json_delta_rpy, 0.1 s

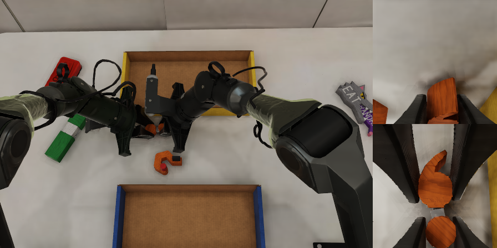R 343 60 23, -1 49 -87, 100 2 0, 19. L 340 102 23, 1 -57 -82, 100 2 0, 23. Camera -9 -11 857, 40 2 -92, 0 -100 -2

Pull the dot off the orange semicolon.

{"right": {"position": {"x": 0.3, "y": -2.4, "z": 0.7}, "grip": 0.00}, "left": {"position": {"x": 0.0, "y": 2.6, "z": 0.7}, "rotation": {"roll": -0.2, "pitch": 0.1, "yaw": -0.1}, "grip": 0.00}}
